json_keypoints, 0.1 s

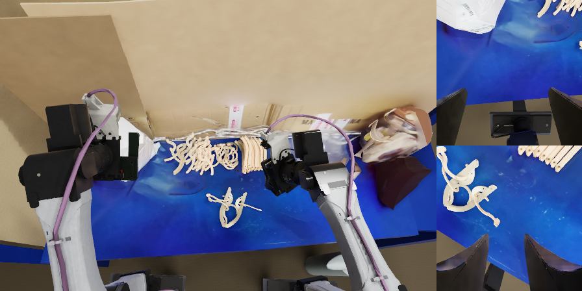R 296 -122 173, 34 41 -85, 60 -79 -15, 37. L 273 273 314, 51 0 -86, -1 -100 0, 87. Camera 55 35 921, 42 0 -91, 3 -100 1
{"right": {"points": [255.3, -171.7, 274.5, 278.6, -99.4, 177.3, 313.1, -144.7, 168.9]}, "left": {"points": [212.0, 273.3, 417.1, 272.7, 219.4, 313.7, 273.5, 326.4, 313.8]}}

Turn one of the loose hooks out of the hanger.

{"right": {"points": [233.0, -131.5, 228.9, 243.9, -52.4, 137.1, 275.7, -75.7, 129.5]}}
